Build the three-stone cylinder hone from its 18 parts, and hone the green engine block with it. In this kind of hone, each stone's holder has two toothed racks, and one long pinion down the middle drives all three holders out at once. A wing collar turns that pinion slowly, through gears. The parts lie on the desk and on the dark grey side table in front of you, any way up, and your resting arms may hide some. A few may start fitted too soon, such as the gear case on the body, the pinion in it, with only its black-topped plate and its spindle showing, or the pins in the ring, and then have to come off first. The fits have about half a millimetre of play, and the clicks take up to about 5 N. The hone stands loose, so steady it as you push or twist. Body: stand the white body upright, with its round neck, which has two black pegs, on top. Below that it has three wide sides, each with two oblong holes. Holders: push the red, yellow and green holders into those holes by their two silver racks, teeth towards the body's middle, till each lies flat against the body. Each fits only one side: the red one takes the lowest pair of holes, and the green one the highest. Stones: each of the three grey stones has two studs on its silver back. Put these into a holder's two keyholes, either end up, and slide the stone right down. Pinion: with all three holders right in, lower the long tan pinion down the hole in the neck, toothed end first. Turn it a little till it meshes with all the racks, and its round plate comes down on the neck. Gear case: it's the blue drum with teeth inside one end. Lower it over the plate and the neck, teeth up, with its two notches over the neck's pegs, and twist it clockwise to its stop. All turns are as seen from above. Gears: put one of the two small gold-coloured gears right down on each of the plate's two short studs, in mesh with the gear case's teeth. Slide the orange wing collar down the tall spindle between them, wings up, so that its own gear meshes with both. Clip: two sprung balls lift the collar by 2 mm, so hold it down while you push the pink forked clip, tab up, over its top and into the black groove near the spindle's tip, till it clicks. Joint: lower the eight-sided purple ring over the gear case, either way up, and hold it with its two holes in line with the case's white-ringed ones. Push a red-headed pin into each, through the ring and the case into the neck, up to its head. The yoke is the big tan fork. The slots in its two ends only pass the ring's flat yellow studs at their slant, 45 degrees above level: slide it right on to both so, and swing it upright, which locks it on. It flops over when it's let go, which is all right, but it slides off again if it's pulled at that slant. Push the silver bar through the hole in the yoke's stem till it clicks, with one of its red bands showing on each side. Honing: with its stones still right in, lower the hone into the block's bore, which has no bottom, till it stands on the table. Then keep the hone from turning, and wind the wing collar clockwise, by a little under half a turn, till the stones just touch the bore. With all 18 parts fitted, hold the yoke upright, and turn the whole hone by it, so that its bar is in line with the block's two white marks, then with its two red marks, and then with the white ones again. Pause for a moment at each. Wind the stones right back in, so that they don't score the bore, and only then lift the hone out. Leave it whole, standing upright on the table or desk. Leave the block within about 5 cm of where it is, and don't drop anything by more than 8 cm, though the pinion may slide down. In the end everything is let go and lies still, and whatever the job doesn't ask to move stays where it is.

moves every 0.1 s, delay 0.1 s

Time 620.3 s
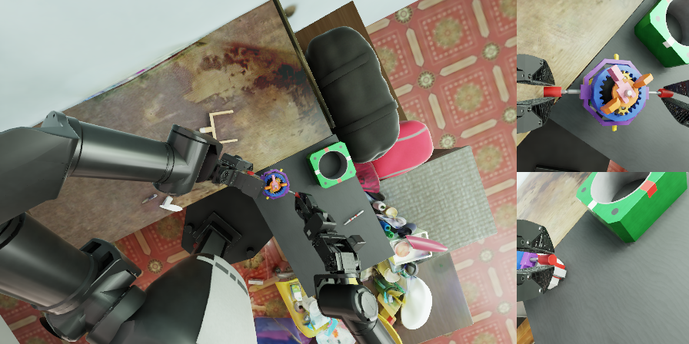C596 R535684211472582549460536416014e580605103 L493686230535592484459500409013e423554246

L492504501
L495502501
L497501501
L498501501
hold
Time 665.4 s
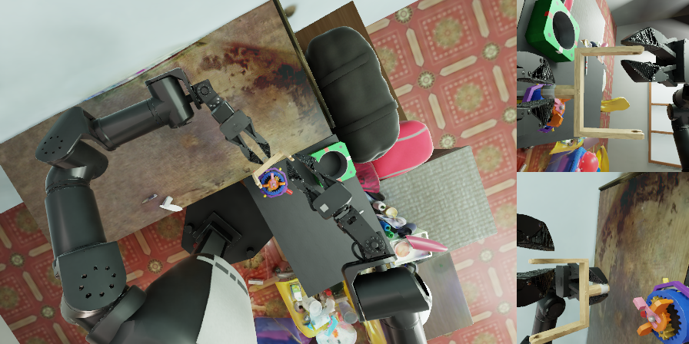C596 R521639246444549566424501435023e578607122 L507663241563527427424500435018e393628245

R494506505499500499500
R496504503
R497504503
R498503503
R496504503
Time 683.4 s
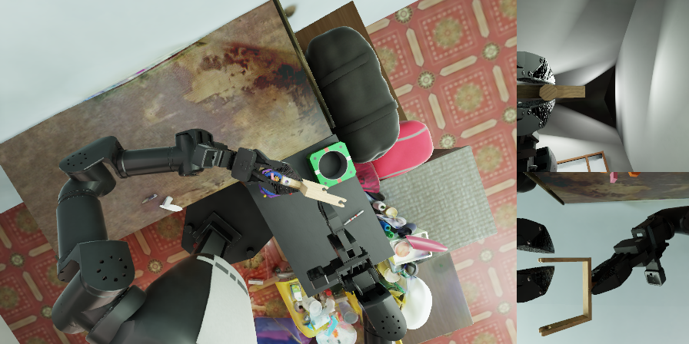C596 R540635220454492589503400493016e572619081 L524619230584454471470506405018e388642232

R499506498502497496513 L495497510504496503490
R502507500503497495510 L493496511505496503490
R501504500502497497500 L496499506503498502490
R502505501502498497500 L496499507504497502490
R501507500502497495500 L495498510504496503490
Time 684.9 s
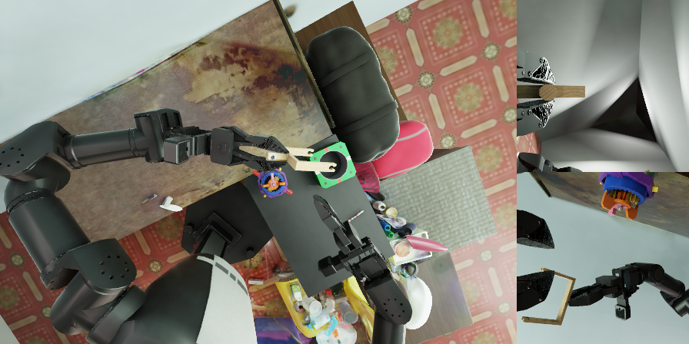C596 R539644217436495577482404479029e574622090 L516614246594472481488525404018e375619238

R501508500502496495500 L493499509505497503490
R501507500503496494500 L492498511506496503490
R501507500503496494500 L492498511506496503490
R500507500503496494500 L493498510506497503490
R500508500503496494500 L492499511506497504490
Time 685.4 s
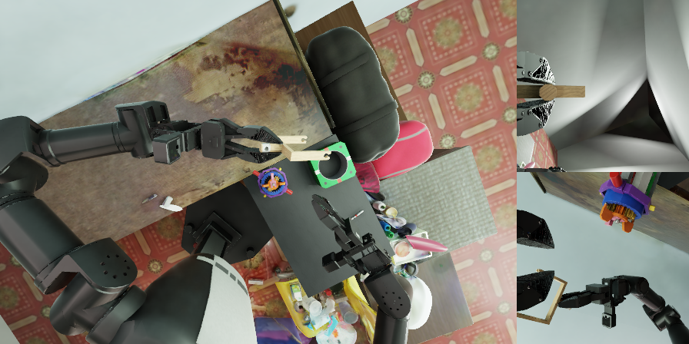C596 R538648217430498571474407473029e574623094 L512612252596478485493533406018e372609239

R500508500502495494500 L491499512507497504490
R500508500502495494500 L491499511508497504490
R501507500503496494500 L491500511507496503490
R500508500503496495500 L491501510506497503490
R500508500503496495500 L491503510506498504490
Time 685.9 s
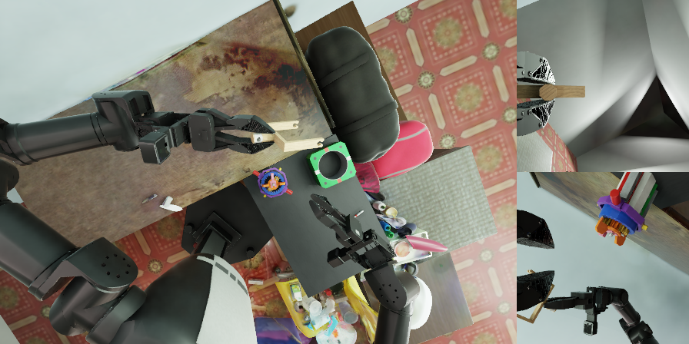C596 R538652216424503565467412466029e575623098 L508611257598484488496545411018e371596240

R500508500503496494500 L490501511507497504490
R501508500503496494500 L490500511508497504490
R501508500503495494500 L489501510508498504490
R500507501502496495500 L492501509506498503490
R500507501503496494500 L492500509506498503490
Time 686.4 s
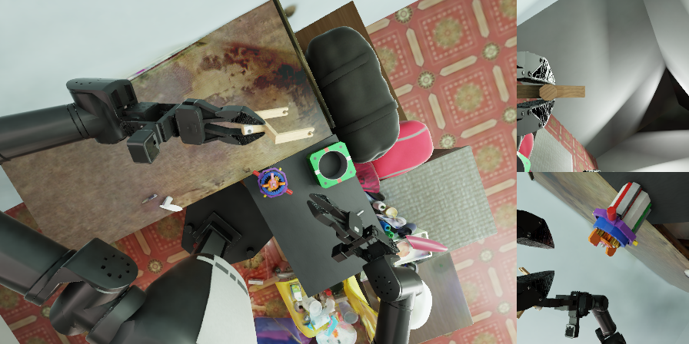C596 R537656215419508559462418458029e575623101 L503610262599492490497556417018e371584239

R500509499503495493500 L490499509508499503490
R500510499503494493500 L488498511509499504490
R500508500503495493500 L489499511508498504490
R500510500504495492500 L489498509510499504490
R499511499505493491500 L488497508511500504490
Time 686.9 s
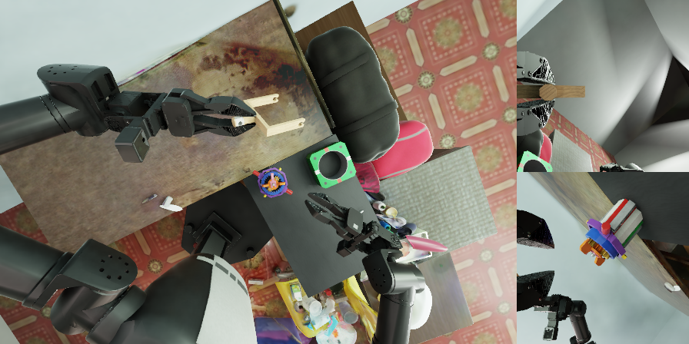C596 R537661214416515552456425450029e575623105 L498609266600499491494567426018e371576237

R499513499504492491500 L488495510512500504490
R500507500502496495500 L492497507507500503490
R500508500503496494500 L492497505508502503490
R500513498505493490500 L490498503511503504490
R499512498504492491500 L490496506511502504490
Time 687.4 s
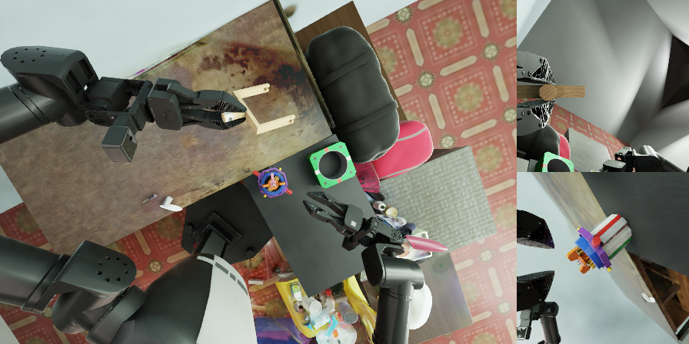C596 R537667213413524543453436440029e575623108 L494608268599507489488578439018e371571235

R499512499504493491500 L491496503511504504490
R499514499505492490500 L492497500511506504490
R499512498504493491500 L493496501510505503490
R499512499504493491500 L495497499510506504490
R499513498505492490500 L495498496510508504490
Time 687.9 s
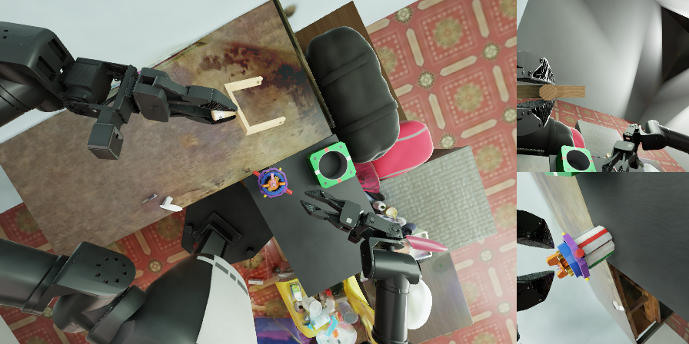C596 R536673212413536534452449429029e575622111 L489607268597517482477587457018e370570234

R498512499505492491500 L496498496509507503490
R499510498504494493500 L496502494509509504490
R499509499503495493500 L496503490510512506490
R500506499501497496500 L498504490509512505490
L499505489507512504490
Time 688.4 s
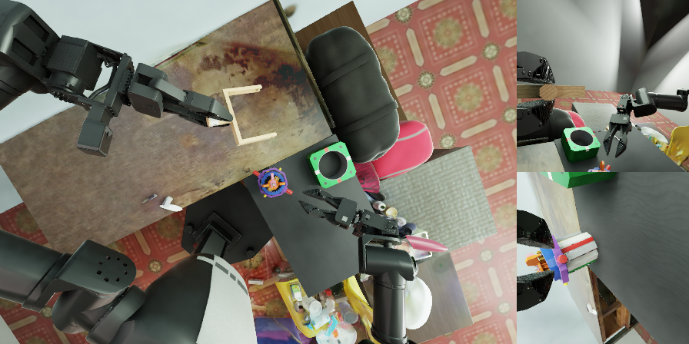C596 R536679211415546527454461420029e575622113 L487608264590530469463590478018e371574237

L499505491505510503490
L500504492504509503490
L500506490503510504490
L500508489503510504490
L501507494502506503490
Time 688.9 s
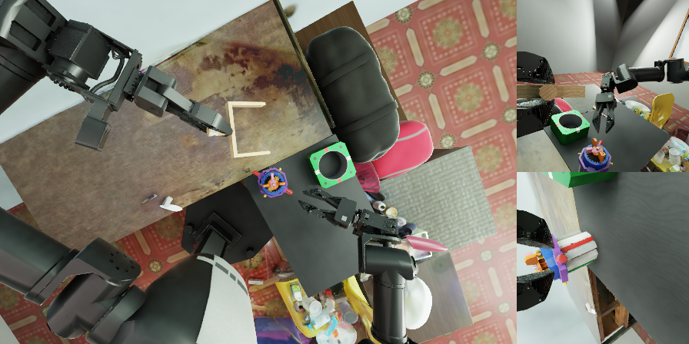C596 R536679211415546526454461420029e575622113 L486611258580540455453588495018e376580242

L501508494502506503490
L500510491502508504490
L500512490502508505490
L500511492501508504490
L500511492501507504490
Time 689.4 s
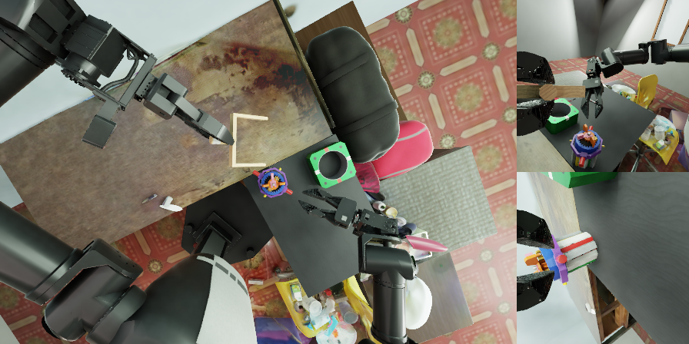C596 R536679211415546526454461420029e575622113 L486615253571546446448585505018e384576246

L501513493501506504490e513502508
L500513492500507504490e513505508
L500513492500507504490
L501512492501506503490
Re502495501 L501513493501506503490
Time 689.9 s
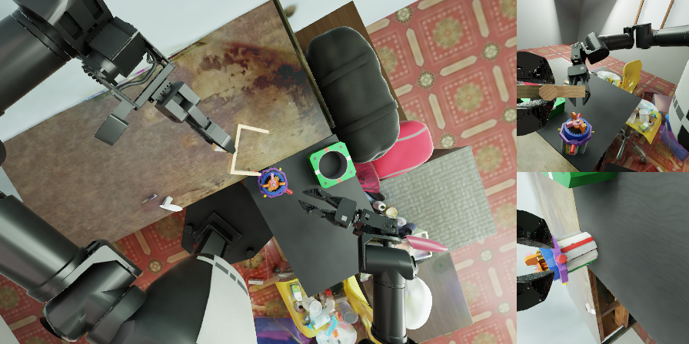C596 R536679211415546526454461420029e575622114 L485621249560551439444582513018e392576250

Re502494501 L501513494500505503490
L501514494500505503490
L501514493500505503490
L501513494500505503490e510510506
L501513494499505503490e509511506
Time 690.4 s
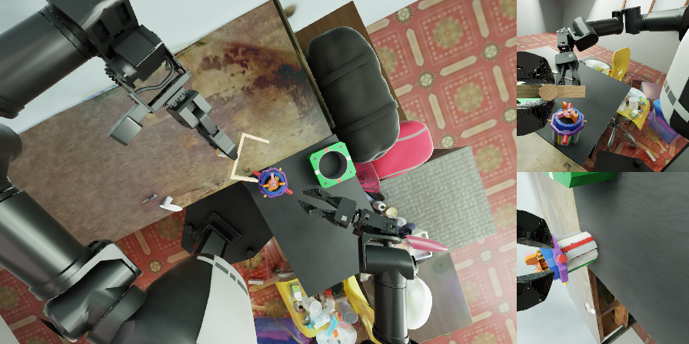C596 R536679211415546526454462420029e576621114 L486628245551555434441578520018e398577253

L501510495499503502490
L501511495500503502490
L501513495500504502490
L501514494499504503490
L501514495500504503490
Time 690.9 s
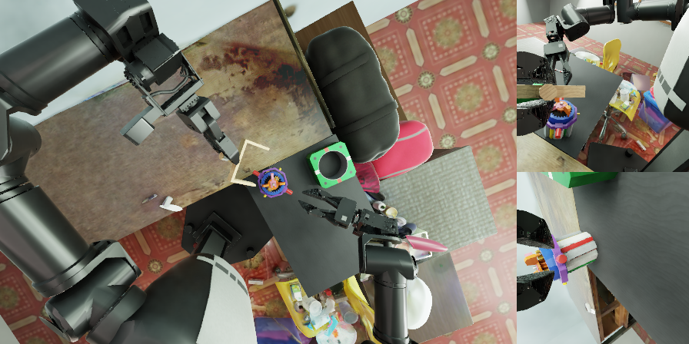C596 R536679211415546526454461420029e576621114 L486634242543556430439576523018e403580255

L501514494500504502490e508512504
L502514494499504502490e507514504
L501514494499504502490
L501510496500502502490
L501510497500502502490
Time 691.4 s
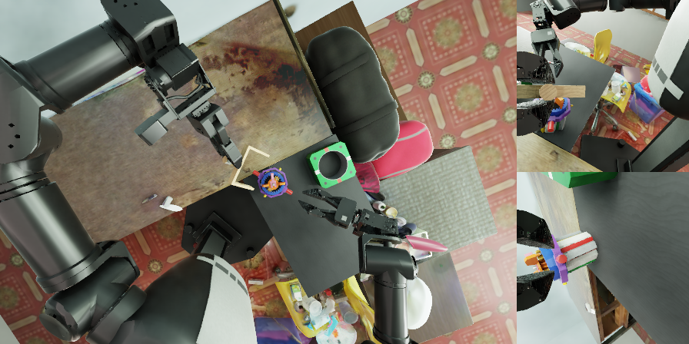C596 R536679211415546526454461420029e576621114 L486640239536558427438574527018e408585257

L501512496500503502490
L502514494500503502490
L503514494499503502490
L503514495499503502490e509515502
L501510497
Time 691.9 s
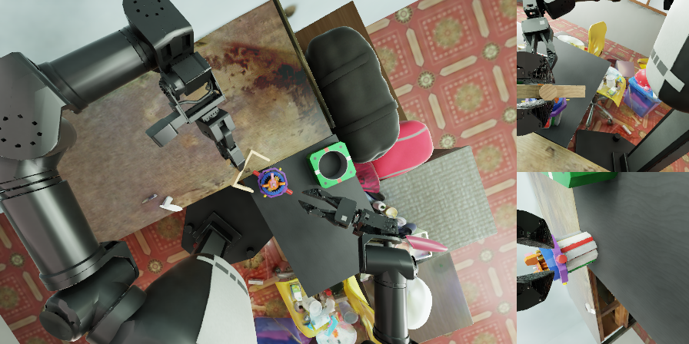C596 R536679211415546526454461420029e576621114 L487646237530559425437572531018e412588257

L503509497500501501490
L505511496
L506513495500501501490
Re502495501 L506512495
Re502495501 L507512496
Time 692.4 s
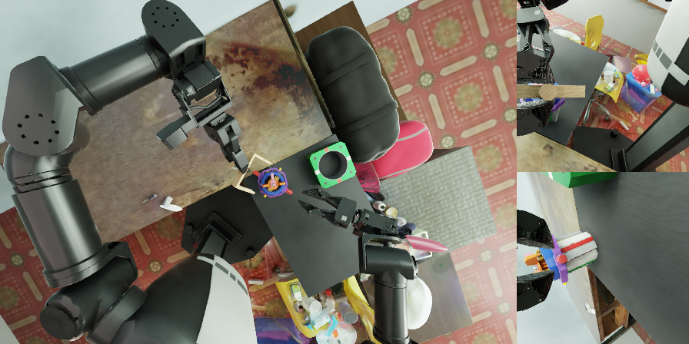C596 R536679211415546526454461420029e576621114 L489652234527559424437570533018e414593258

L506508497e500514500
L505507497e500514500
L505508497
L505509497
L504506498
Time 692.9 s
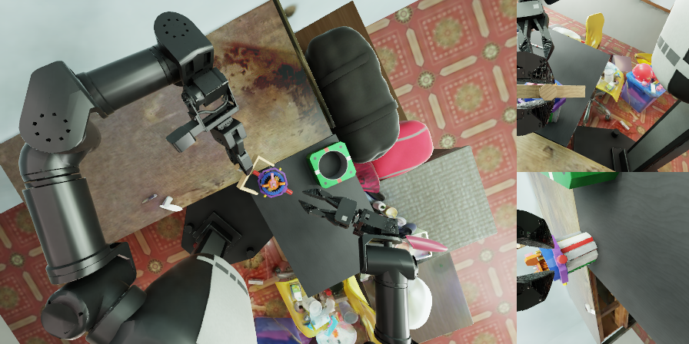C596 R536679211415546526454461420029e576620114 L491656233527559424437570533018e415597258

L503505498
L504506498
L504506498
L504506499e501511499
L503505499e500511499
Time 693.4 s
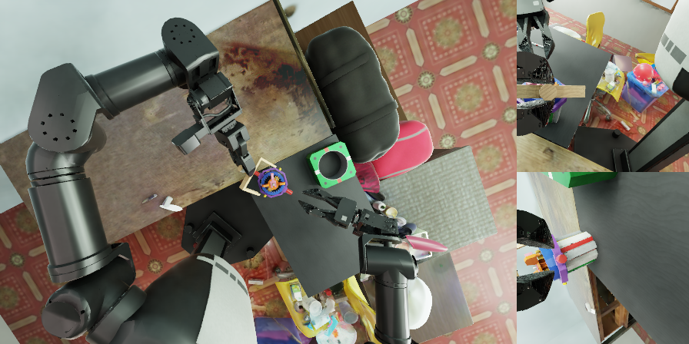C596 R536679211415546526454461420029e576619114 L493659231527559424437570533018e416600258

L503505499
L502504500
L502504499
L502504499
L502504499
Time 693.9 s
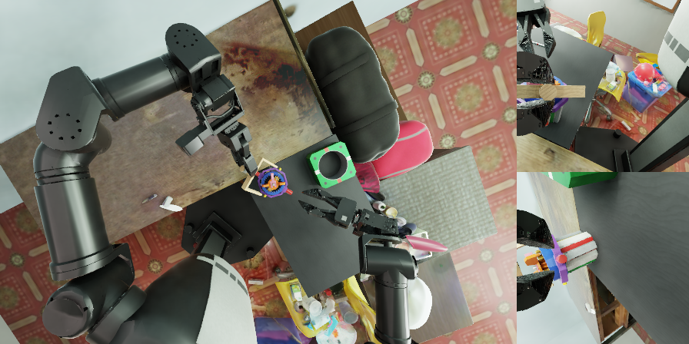C596 R536679211415546526454461420029e576619114 L494661231527559424437570533018e416603258

L502503499
L502503499
L502503499e500508499
L501503499e500509499
L501502499
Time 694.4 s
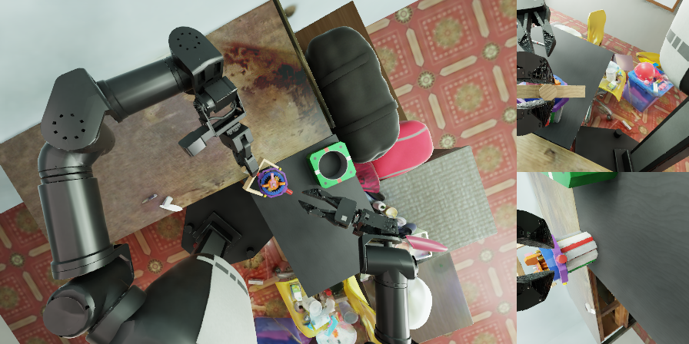C596 R536679211415546526454461420029e576619114 L495663230527559424437570533018e417604258

hold
L500502501
L501503501
L501503500
L501503499
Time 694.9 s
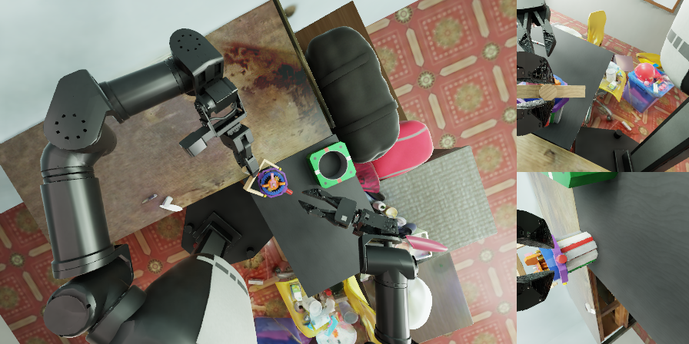C596 R536679211415546526454461420029e576619114 L496663230527559424437571533018e417606257

L501503499
L502503499e500508499
L502502500e500509499
hold
Re502495501
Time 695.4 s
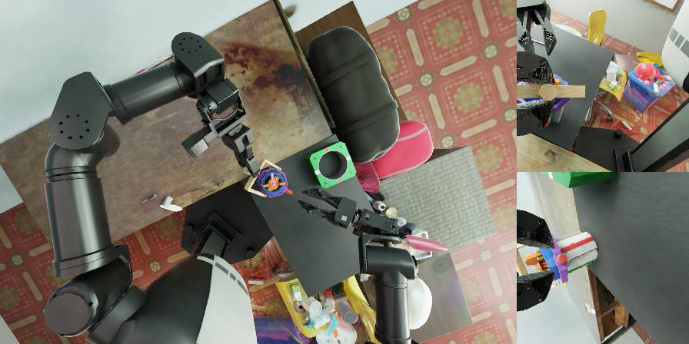C596 R536679211415546526454461420029e576619114 L496664230527559424437571533018e417608257

Re501495501
hold
hold
hold
hold
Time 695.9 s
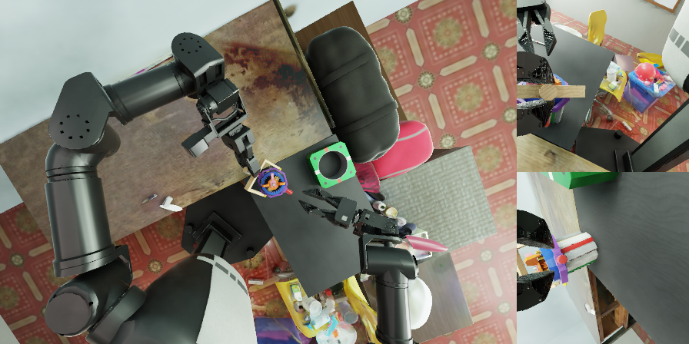C596 R536679211415546526454462420029e576618114 L496664230527559424437571532018e417608257

R494502502
R489505504501499500500
R484506505
R482508504501498501500
R486506503
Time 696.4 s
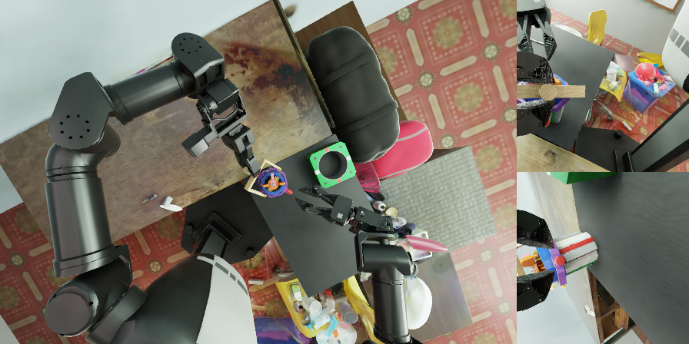C596 R532681213415546526455462419029e576619116 L496664230527559424437570532018e417608257

R489506502
R492505502
R491505501
R491504501
R494503500
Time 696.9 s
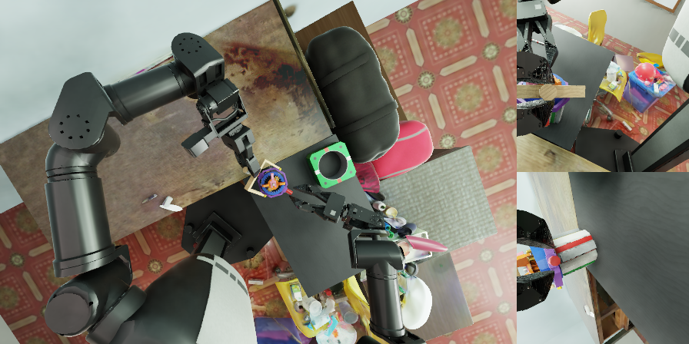C596 R528683214415545526455463419029e575621117 L496664230527559424437570532018e417608257

R494502500
R493503501
R492504501
R493503500
R495502500500500501471
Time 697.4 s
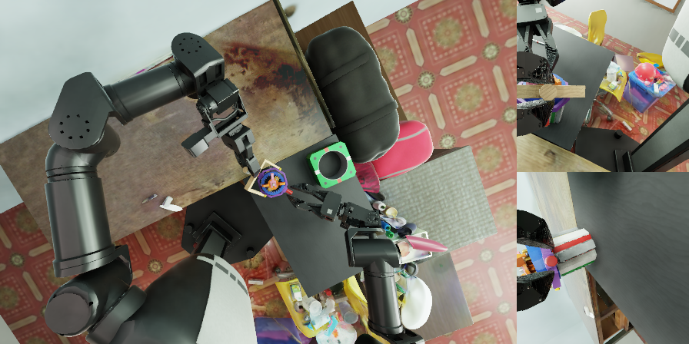C596 R526684215415545526455463419029e575622118 L496664230527559424437570532018e417608257

R497501500500500501471
R498501500500500500481
R499501500500500500488
R499500500500500500488
R499500500500500500488
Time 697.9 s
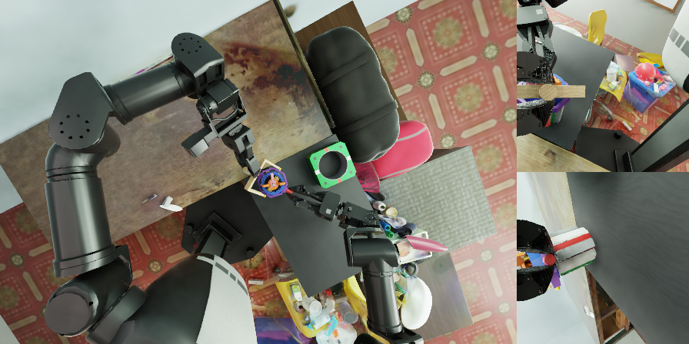C596 R525684215414545526456462419013e575622118 L496664230527559424437570532018e417608257

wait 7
L500503499499500501490
L501506498498500501490
L502508497
L503506497
L503502498
L503502498
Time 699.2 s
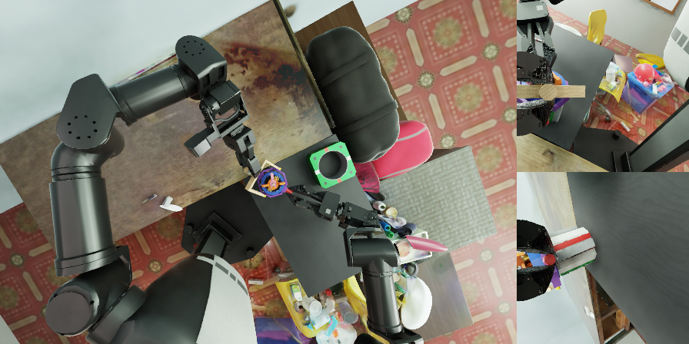C596 R525684215414545526456462419013e575622118 L497667229526558423436570531018e418610257

L504503497
L504503497
L504503498
L503503498e502509498
L503502498e501509498
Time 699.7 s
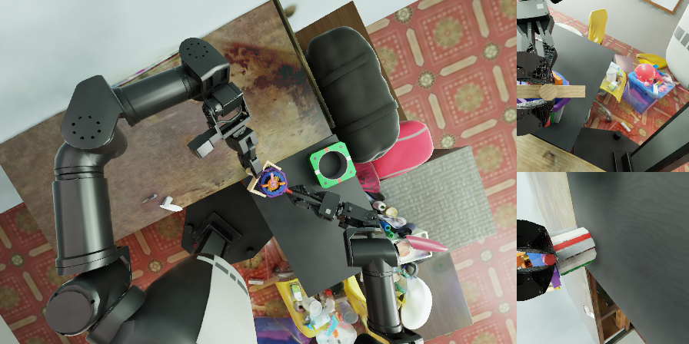C596 R525684215414545526456462419013e575622118 L498668229526558423436570531018e419611256

L503502497
L502502498
L502502498
L502502498
L502502499
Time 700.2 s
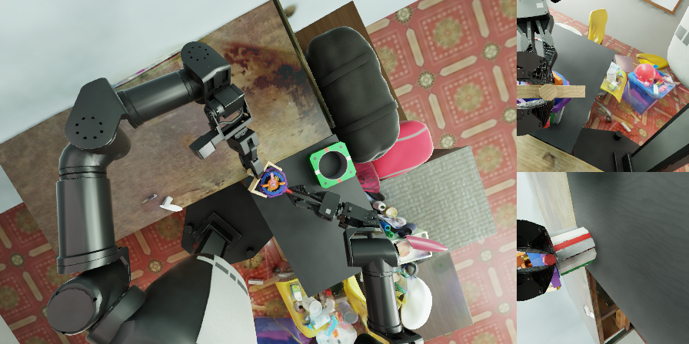C596 R525684215414545526456462419013e575622118 L499669228527558423436570531018e419613256

L502502499
L502502498
L502502498
L502502498e501508498
L502502498e501509498
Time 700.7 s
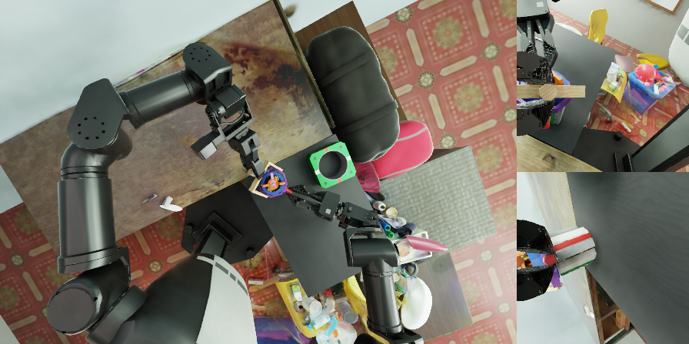C596 R525684215414545526456462419013e575622118 L500670228527558423436570531018e420614256

L502502498
L502502498
L502502498
L502502498
L502502498
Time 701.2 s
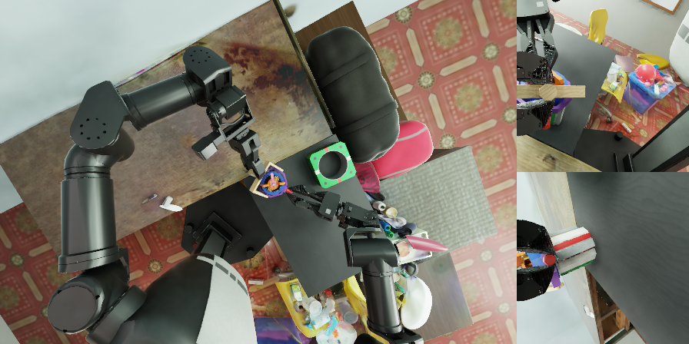C596 R525684215414545526456462419013e575622118 L500670227527558423436571531018e420615255

L502502498
L502502498
L502502498
L502502498
L502502498
L502502498
L502502498
L502502498
L502502498
L502502498
L502502498
L503500497502501504490
L505498496505501507490
L506497495507501510490
L506497495507500511490
L506497495507501511490
L506497495506501511490
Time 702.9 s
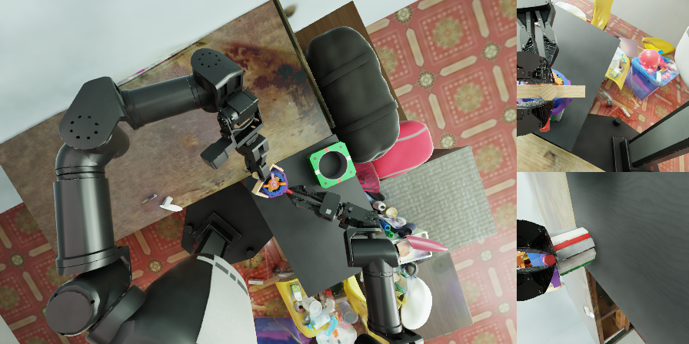C596 R526684214414545526455462419013e575622118 L502668226517568429428558538018e421609257

L506497495507501511490
L506497494507501510490
L507497494507501510490
L507497494506501510490
L505499496504501506490
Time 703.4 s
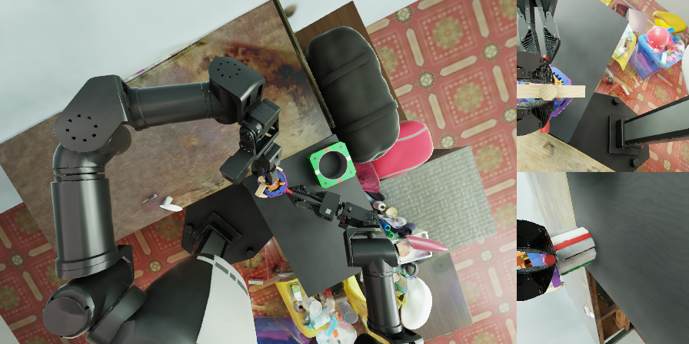C596 R525684215414545526456462419013e575622118 L505666224503578438418538544018e426603258

L504499496504501505490
L505499496504500507490
L505499496505501507490
L504499496504501506490
L504500496504501505490
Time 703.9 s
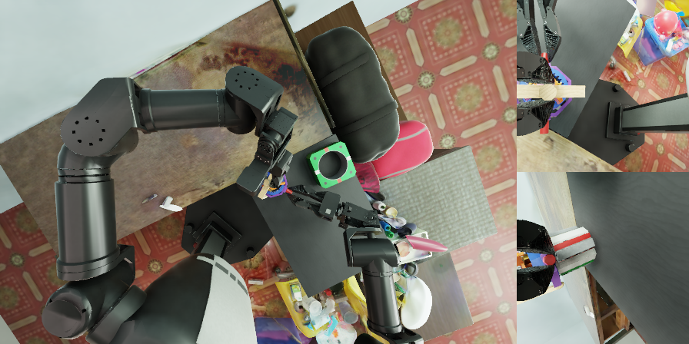C596 R525684215414545526456462419013e575622118 L507665223493582444415525546018e432599257

L504500496503501505490
L504500496503500505490
L503500497502500503490e509490498
L502500498502501502490e509489498
L503500498502501503490
